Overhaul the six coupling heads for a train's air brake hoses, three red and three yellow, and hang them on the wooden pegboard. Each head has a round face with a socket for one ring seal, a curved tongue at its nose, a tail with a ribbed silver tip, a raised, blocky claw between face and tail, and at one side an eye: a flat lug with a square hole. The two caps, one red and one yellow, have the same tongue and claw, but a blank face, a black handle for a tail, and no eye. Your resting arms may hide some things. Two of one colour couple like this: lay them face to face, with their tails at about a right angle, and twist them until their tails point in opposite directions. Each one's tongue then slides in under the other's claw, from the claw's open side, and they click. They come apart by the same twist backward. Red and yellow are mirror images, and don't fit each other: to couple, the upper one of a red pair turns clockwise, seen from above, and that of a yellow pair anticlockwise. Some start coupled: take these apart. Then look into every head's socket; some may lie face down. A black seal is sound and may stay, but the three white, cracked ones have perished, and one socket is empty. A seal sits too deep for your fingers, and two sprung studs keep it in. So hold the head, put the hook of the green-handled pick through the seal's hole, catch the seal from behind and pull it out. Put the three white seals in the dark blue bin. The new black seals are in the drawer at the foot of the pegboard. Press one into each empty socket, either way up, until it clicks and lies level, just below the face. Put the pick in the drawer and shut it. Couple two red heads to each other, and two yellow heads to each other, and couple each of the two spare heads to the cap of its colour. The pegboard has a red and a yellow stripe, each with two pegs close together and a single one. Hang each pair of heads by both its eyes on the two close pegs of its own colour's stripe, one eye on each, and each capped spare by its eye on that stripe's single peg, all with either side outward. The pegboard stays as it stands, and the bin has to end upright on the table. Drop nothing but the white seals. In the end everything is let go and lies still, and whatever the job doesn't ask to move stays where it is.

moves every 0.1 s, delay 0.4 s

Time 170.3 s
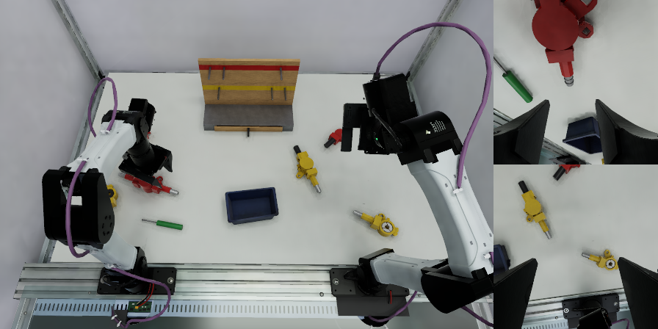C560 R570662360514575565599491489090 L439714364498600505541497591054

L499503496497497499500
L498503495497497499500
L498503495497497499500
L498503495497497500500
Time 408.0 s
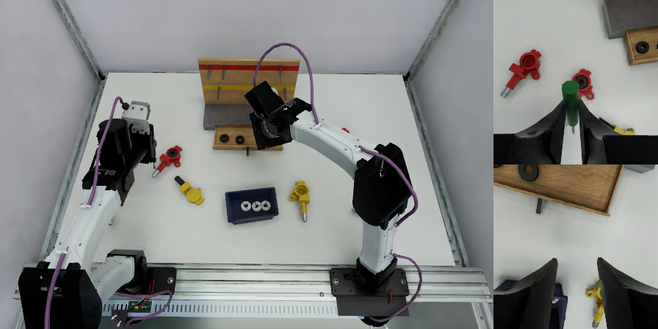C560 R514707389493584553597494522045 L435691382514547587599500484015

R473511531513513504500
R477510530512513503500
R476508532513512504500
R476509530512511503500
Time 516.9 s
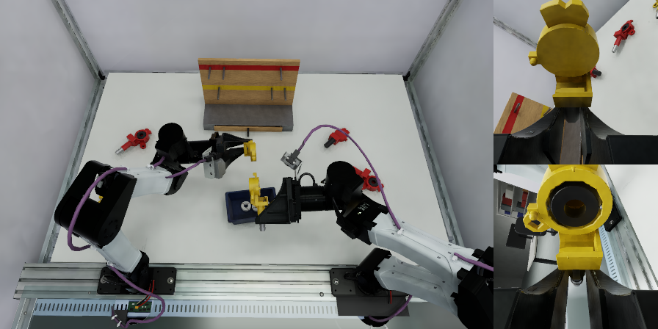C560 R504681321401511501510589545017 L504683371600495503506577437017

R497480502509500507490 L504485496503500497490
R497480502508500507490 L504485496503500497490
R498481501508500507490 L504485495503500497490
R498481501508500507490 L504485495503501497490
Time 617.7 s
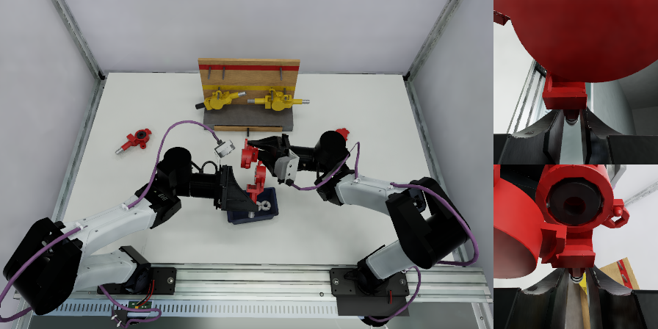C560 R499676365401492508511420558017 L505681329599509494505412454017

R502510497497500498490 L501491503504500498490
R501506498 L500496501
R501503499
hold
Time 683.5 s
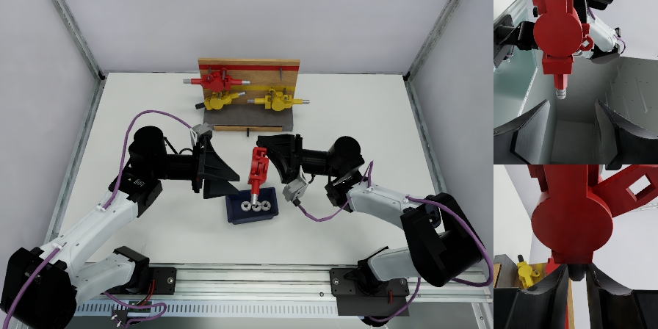C560 R509667365401490513510401505017 L494663334600506498506401509054

R534534518488517489490 L500508494497502502500
R535534519488518489490 L499506496497501501500
R529532515489515490490 L500502498
R530529518490517490490 L500501498
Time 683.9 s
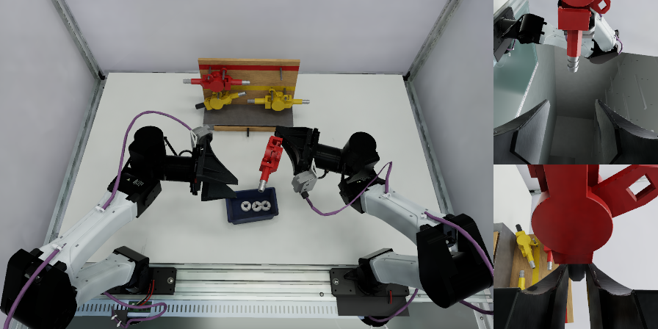C560 R520668371405496530507401508017 L494664332600507495508401511054

R531527520490518490490
R533525525490521489490 L500498499
R534521528491523488490 L500498500
R529517528491524488490
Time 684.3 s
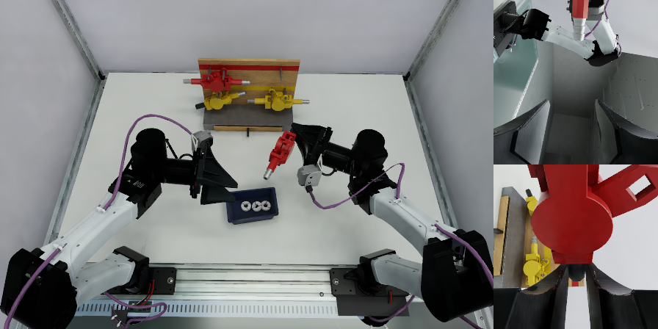C560 R529673376411506546502401516017 L493666331599509494509401514054

R526518529491524488490
R521521529490524488490
R516524529489524488490
R510523528489524488490
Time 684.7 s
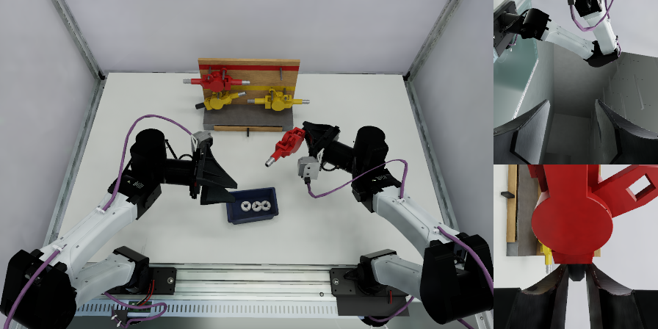C560 R538678384425518563499403526017 L493666331599508494509401514054

R508519528490525489490
R505517528491526489490
R504516528491526489490
R501516528491527490490
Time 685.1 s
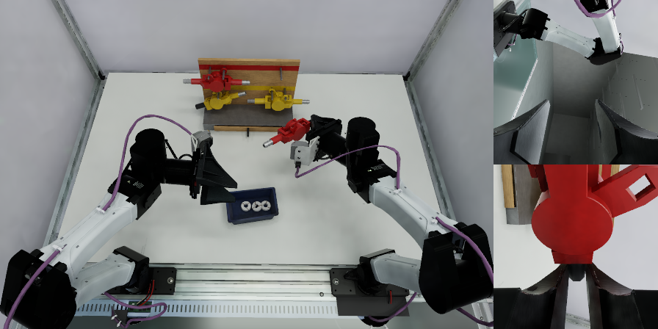C560 R543684392444532577496407535017 L493665331599508494509401514054

R500516527491527490490
R499515526492526490490
R499514522493523491490
R502512516494519493490
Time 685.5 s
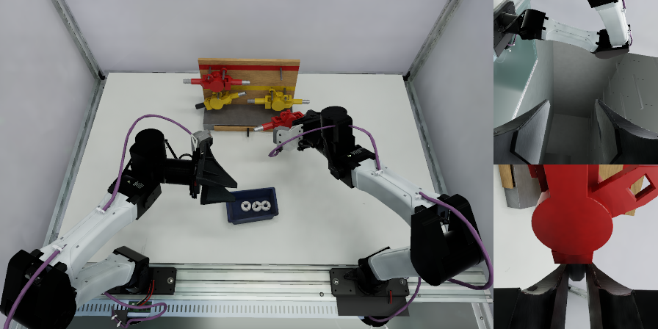C560 R542688401467544584495411545017 L493665331600508494509401513054

R504510512496513494490
R504508510497509496490
R502506510498506497490
R500505511498504498490
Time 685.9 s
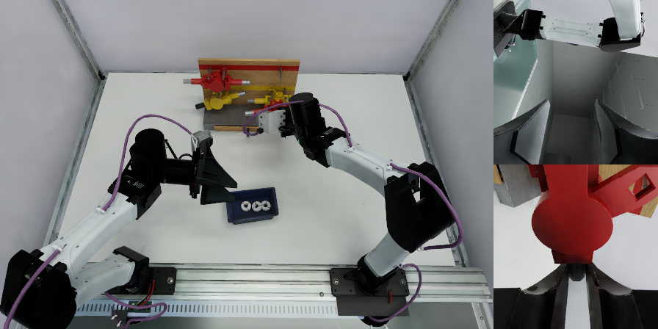C560 R539691409487550585498414551017 L493665331600508494509401513054

R499505510498502498490
R499505510
R500505510
R500505509
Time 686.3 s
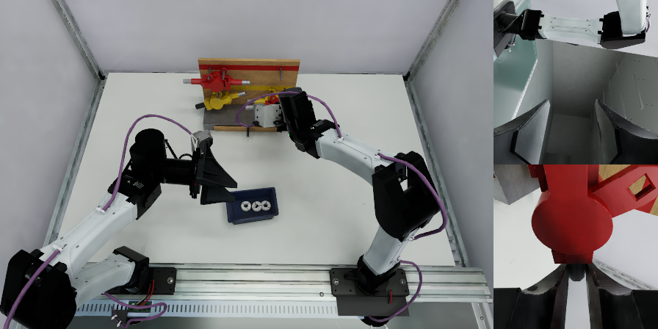C560 R540693412498553585501415553017 L493665331599508494509401513054

R500504507
R501503506
R501502505
R501503504
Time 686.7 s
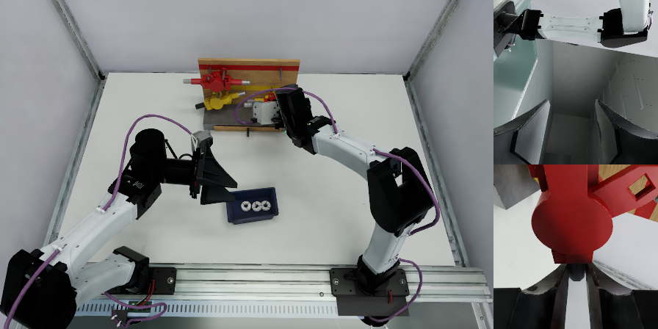C560 R539693414499553585501415553017 L493665331599508494509401513054

R501503504
R501503504
R501503503
R500502502
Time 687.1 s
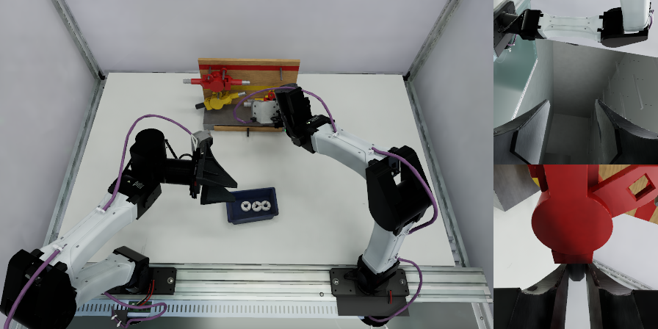C560 R539693415499553585501415553017 L493665331599508494509401513054

hold
hold
hold
hold
hold
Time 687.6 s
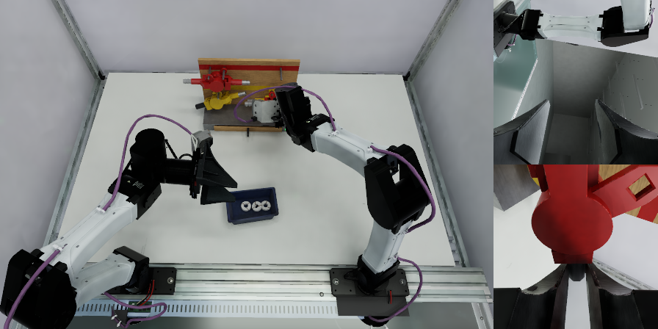C560 R540694416500554584501416554017 L493665331599508494509401513054

hold
R500499501
R502498502
R506494505499501501490
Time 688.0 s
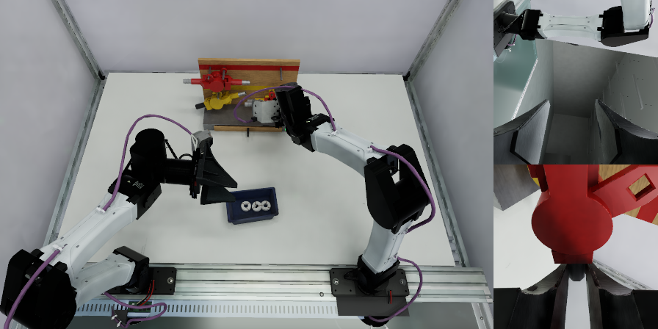C560 R540694416500554584500416554017 L493665331599508494509401513054

R510492508
R513489509498502502490
R513490509498502502490
R513492508497502502490
R511494507497501502490
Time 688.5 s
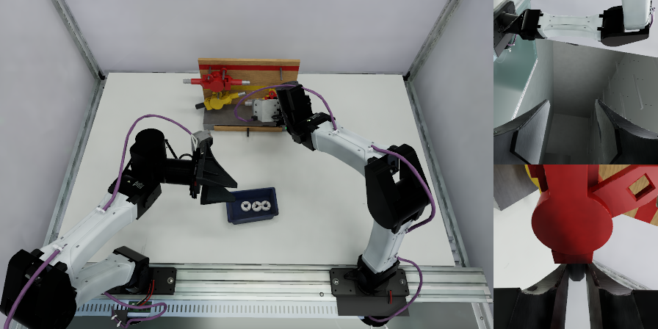C560 R540693417499554584500416554017 L493665331599508494509401513054

R509498506497501502490
R507501506497500501490
R503503503
R501505503
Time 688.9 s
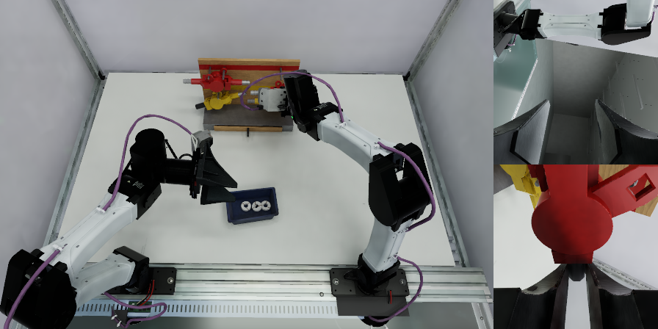C560 R545688421501554584504416554017 L493665331599508494509401513054

R500506504
R499504504
R500503505
R500501503
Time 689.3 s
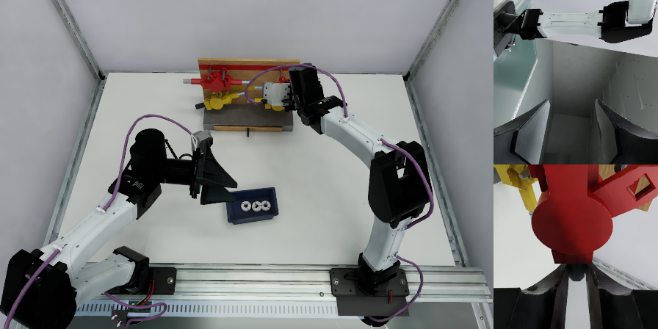C560 R547688423501556583504417556017 L493665331599508494509401513054

hold
hold
hold
hold
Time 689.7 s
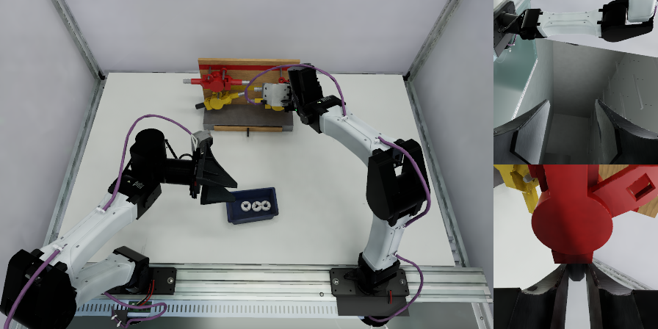C560 R547689424501557582504418557017 L493665331599508494509401513054

R501501500
R500502500
R500504500
R500507500
R500508500
R500509500
R500508500
R500507500
R501507499
R500506499
R501506499
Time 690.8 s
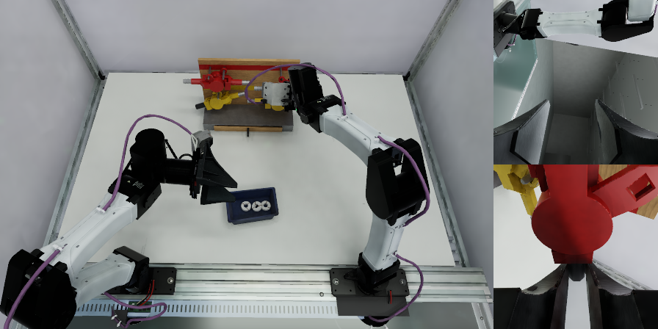C560 R547689424500557582504418557017 L493665331599508494509401513054

R500506499
R500506499
R500506499
R501506499
R501506498
R501507498
R501505498
hold
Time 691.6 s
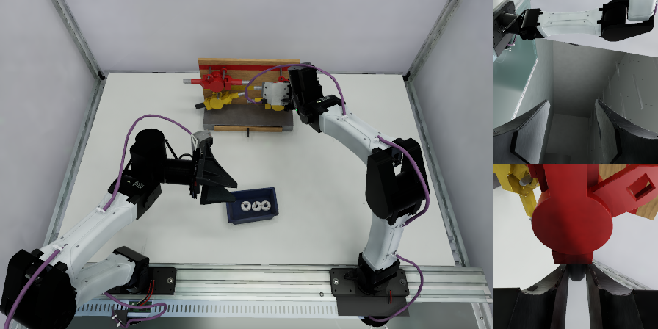C560 R546689425500556583505417556017 L493665331599508494509401513054

hold
hold
hold
R500501500
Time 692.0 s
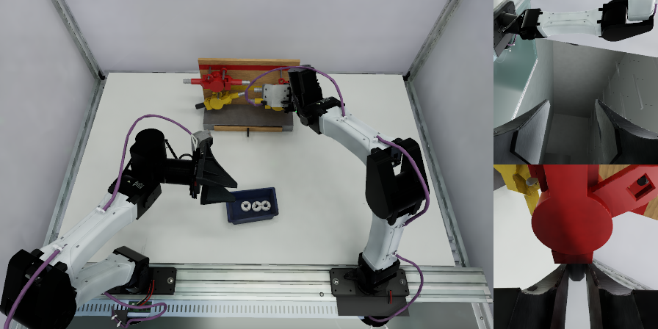C560 R547691424500557582504418557017 L493665331599508494509401513054

R500502500
R500503501
R500503502
R500502503
R500502504
R500500504
R500499503
R501499503
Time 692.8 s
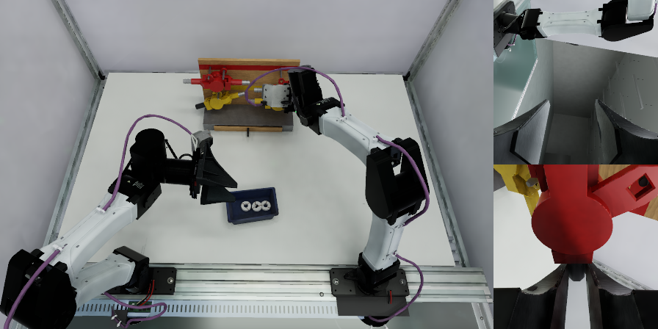C560 R547691425500556583505417556017 L493665331599508494509401513054

R501499503
R501499503
R500499502
R500499502
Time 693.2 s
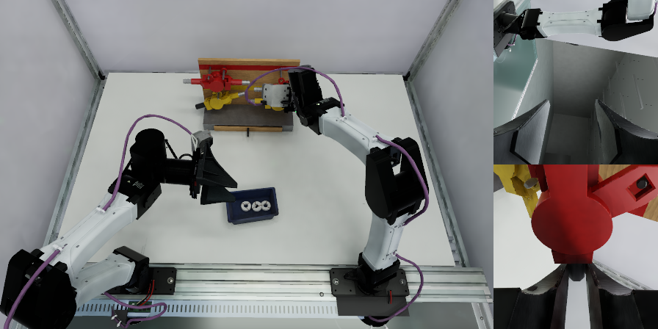C560 R547691425500556583505417556017 L493665331599508494509401513054

R500499502
hold
hold
R501499498
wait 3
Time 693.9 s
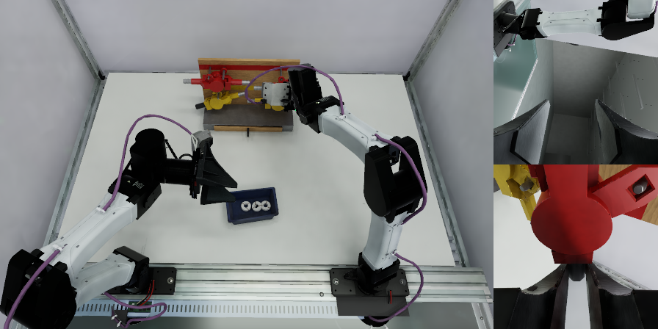C560 R547691426500556583505417556017 L493665331599508494509401513054

R500499500
R500499501
R500500503502501502490
R499502505504502503490
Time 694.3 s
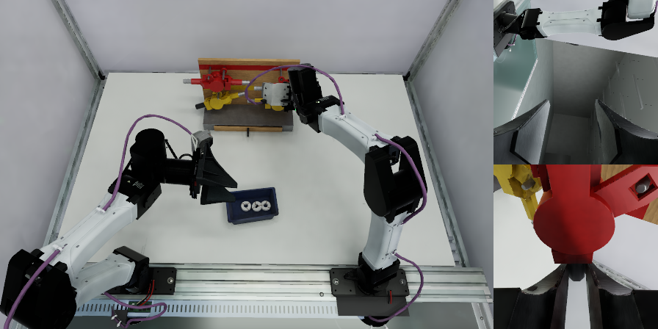C560 R547691426500557582504418557017 L493665331599508494509401514054

R498504506508504506490
R497506507512505509490
R497509507515506511490
R496509507516507512490
R496509507516507512490
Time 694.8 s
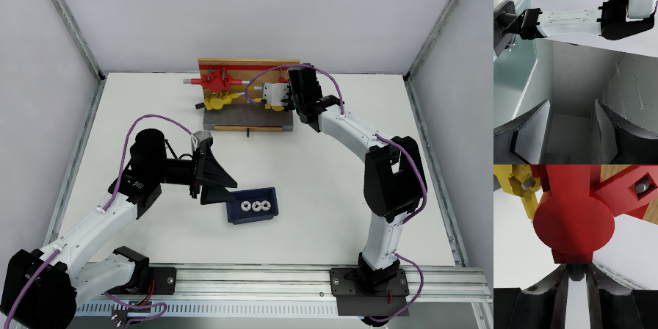C560 R547691426500556583505417556017 L493665331599508494509401514054

R496509507516507512490
R497509507517508513490
R497509507517508513490
R497508506517507514490
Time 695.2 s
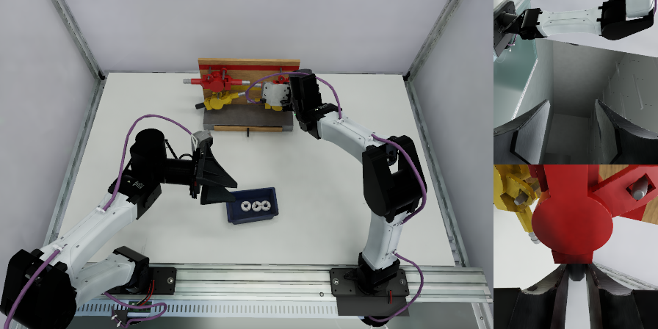C560 R546693428498546589514412546017 L493665331599508494509401514054

R496508506517506514490
R496507505516505513490
R496507505515505513490
R498505503512504510490
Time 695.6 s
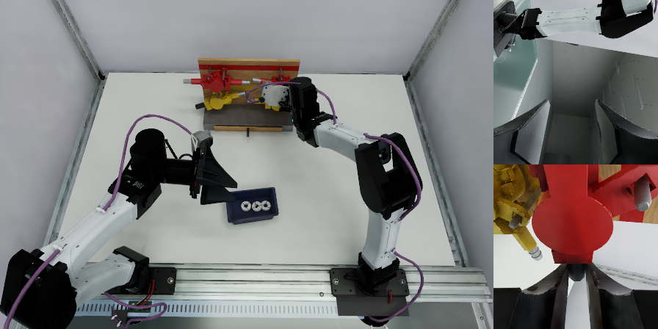C560 R545695431498534594524409533017 L493665331599508494509401514054

R499504501509504508490
R499503498506503506490
R500503497504503505490
R500503496503503505530
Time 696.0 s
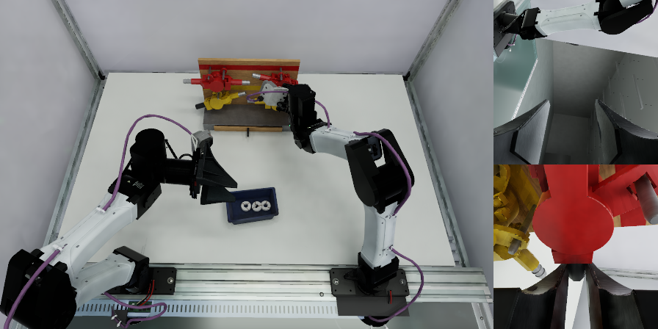C560 R543697434498522597533408522017 L493665331599508494509401514054

R500502496503503504530
R500502496503502504527
R500504496502502503500
R499505496502501503500
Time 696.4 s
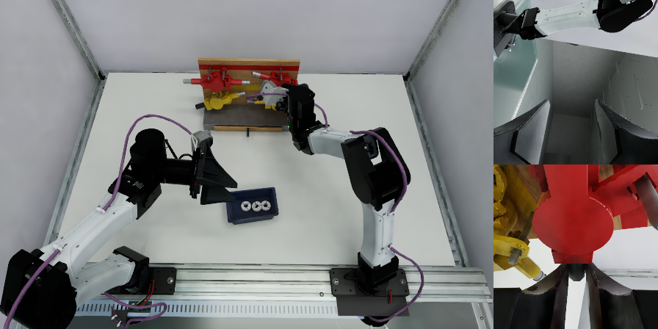C560 R543698435498520598535408520019 L493665331599508494509401514054

R498505496
R498506497
R499504495
R500501492
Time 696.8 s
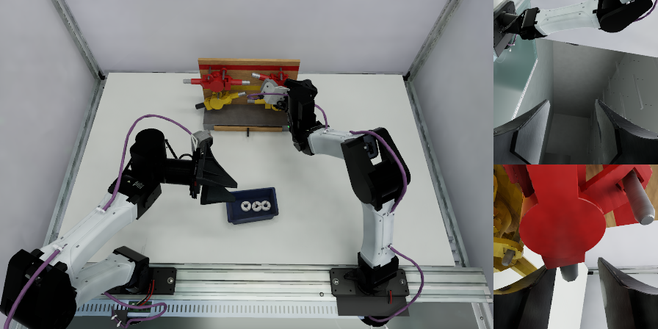C560 R544697434500517599538409516046 L493665331599508494509401514054

R501499485
R500494479
R500486476
R500475476503500501500
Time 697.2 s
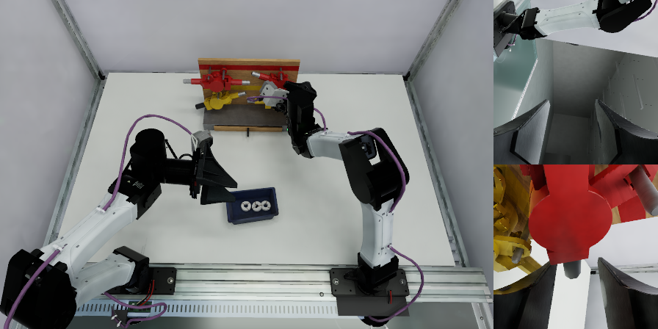C560 R543699433500517599539409516046 L493665331599508494509401514054

R501468480505500502500
R502468484506501502500
R502475489505501502500
R502480490503501501500
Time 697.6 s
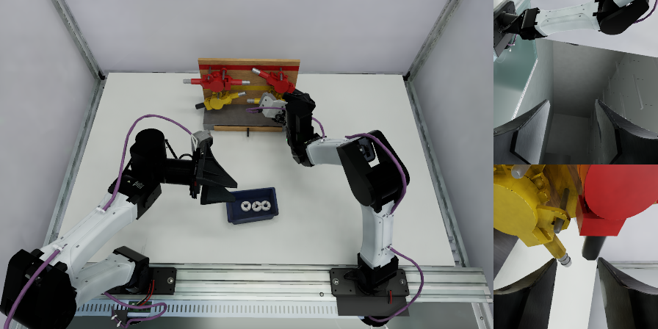C560 R543704426500522598537409521046 L493665331599508494509401514054

R502482490
R502480489503500501500
R502479489503500501500
R502480489503500501500
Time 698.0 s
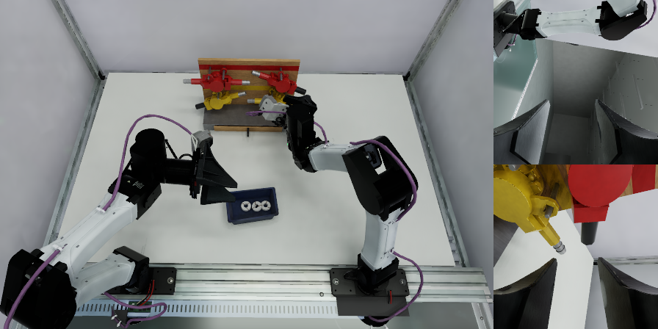C560 R543701422500520598538409518046 L493665331599508494509401514054

R501481492503500501500
R502482494503500501500
R502482497503500502500
R502482498503500502500
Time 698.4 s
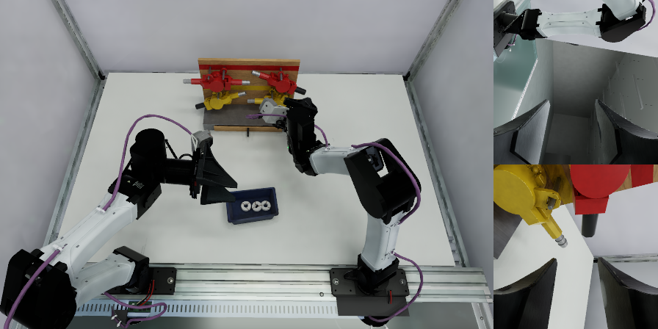C560 R543700419500520598537409518046 L493665331599508494509401514054

R501482498503500502500
R501482498503500501500
R501484499
R501491499
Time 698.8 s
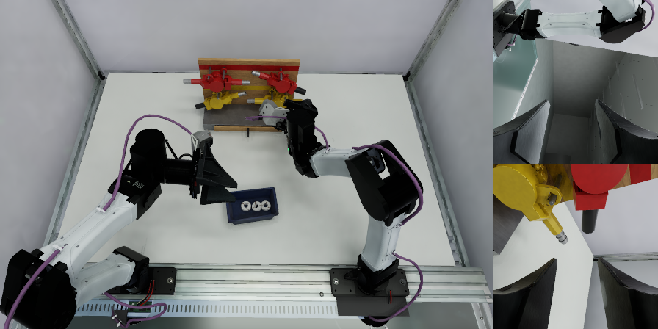C560 R543700418500520598537409518046 L493665331599508494509401514054

hold
R501504500
R500504500
R500504500
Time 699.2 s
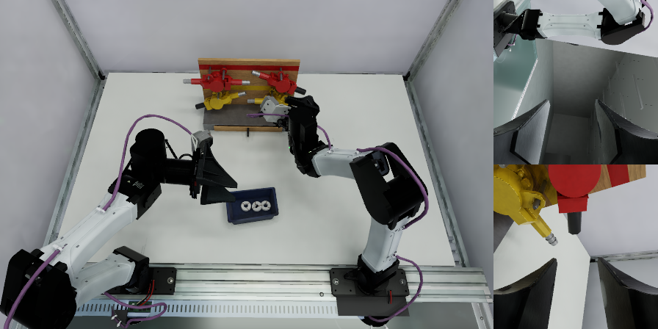C560 R543694418500516599540409515046 L493665331599508494509401514054

R500504500
R500503500
R500502501
R500502501
hold
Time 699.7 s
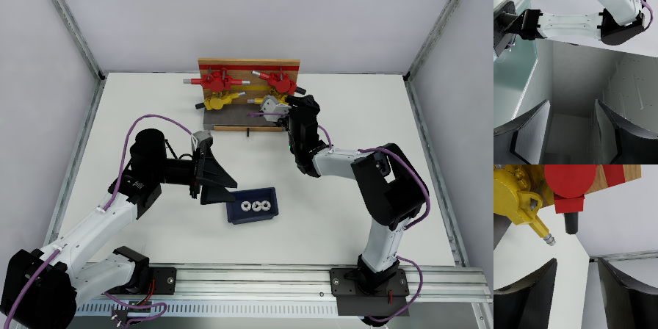C560 R543695418500516599539409515046 L493665331599508494509401514054

hold
hold
hold
hold
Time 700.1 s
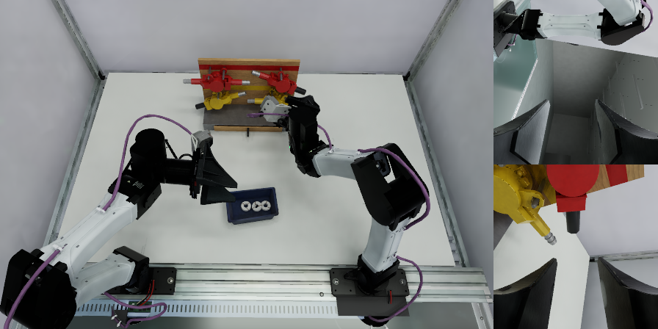C560 R543695418500517599538409516046 L493665331599508494509401514054

hold
hold
hold
hold
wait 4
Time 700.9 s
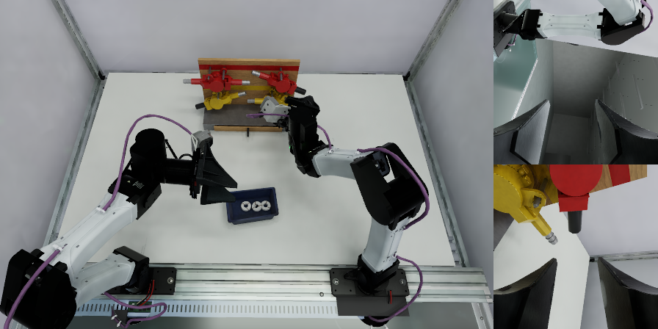C560 R543696418500517598538409516046 L493665331599508494509401514054

done
